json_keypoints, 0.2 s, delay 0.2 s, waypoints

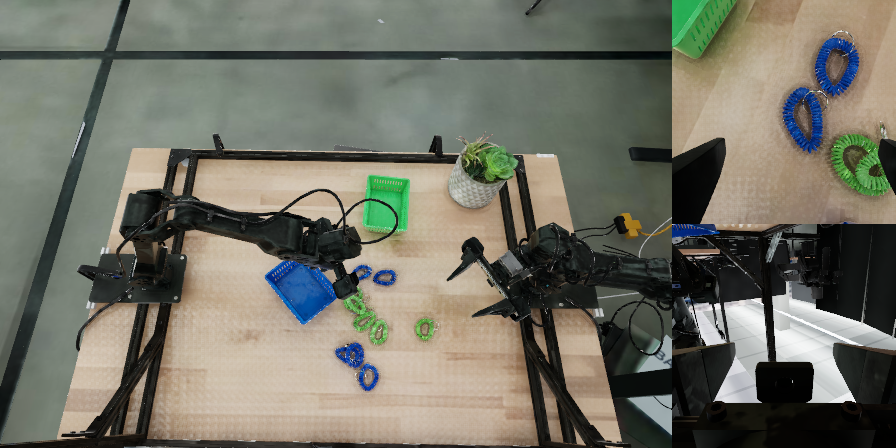R -77 -240 190, -49 87 -2, -87 -49 4, 80. L 24 -6 94, 17 -49 -86, -93 -36 2, 80. Camera -308 18 1030, 42 1 -91, 2 -100 0
{"right": {"points": [-18.2, -344.4, 193.1, -33.4, -215.4, 188.3, -120.4, -264.1, 192.7]}, "left": {"points": [3.5, 52.9, 197.0, -22.7, -23.7, 95.3, 70.4, 12.2, 93.3]}}

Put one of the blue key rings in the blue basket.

{"right": {"points": [-18.2, -344.4, 192.9, -33.4, -215.4, 188.0, -120.4, -264.1, 192.4]}, "left": {"points": [3.4, 17.3, 148.3, -24.4, -46.2, 38.4, 68.0, -8.6, 38.6]}}
